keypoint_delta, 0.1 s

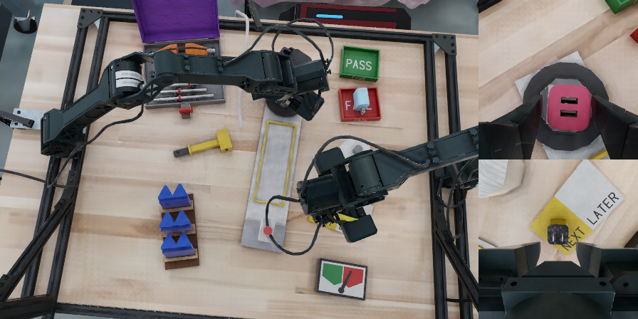R 215 875 147, 0 100 0, 35 0 -94, 42. L 123 902 422, 27 88 39, 80 2 -60, 44. Camera 964, 0 97 26, 100 0 0

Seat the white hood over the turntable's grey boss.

R500500500502500496498500504 L495464494529500479473499521
